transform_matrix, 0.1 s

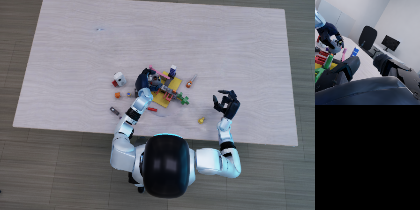R 280 -230 190, 63 77 13, 63 -60 50, 22, tips -17 75 127, -15 104 125, -51 51 53. L 377 40 104, 43 -74 -52, 86 51 -1, 57, tips 7 49 128, 7 116 135, 43 43 56. Camera 31 27 996, 23 1 -97, 3 -100 0
right matrix: -0.457 0.630 0.628 0.280 0.231 -0.597 0.768 -0.230 0.859 0.496 0.128 0.190; gripper: 0.022; thumb: -0.017 0.075 0.127; index: -0.015 0.104 0.125; middle: -0.051 0.051 0.053
left matrix: -0.275 0.862 0.425 0.377 0.445 0.506 -0.738 0.040 -0.852 -0.013 -0.523 0.104; gripper: 0.057; thumb: 0.007 0.049 0.128; index: 0.007 0.116 0.135; middle: 0.043 0.043 0.056

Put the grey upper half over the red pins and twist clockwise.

right matrix: -0.455 0.632 0.627 0.280 0.231 -0.596 0.769 -0.230 0.860 0.495 0.125 0.190; gripper: 0.027; index: -0.015 0.103 0.125
left matrix: -0.230 0.914 0.333 0.376 0.467 0.404 -0.786 0.038 -0.854 -0.025 -0.520 0.104; gripper: 0.014
